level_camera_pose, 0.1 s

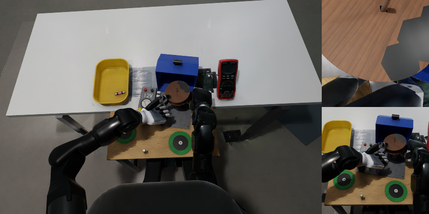R 94 797 381, -29 92 25, 22 -19 96, 0, tips -6 97 165, -5 126 173, -16 96 119, -34 97 119, -51 98 109. L 1 720 360, 75 -16 64, 20 98 1, 19, tips -14 96 169, -14 142 176, 1 103 121, 22 107 121, 38 109 117. Camera 853, -4 91 40, 100 5 0
R524699345471592525522481596000t500500500i500500500m500500500r500500500l500500500 L500680340575484564520598501019t500500500i500500500m500500500r500500500l500500500

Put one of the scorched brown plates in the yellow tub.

R523700345470593523522483596000 L501680340576484563520598501017
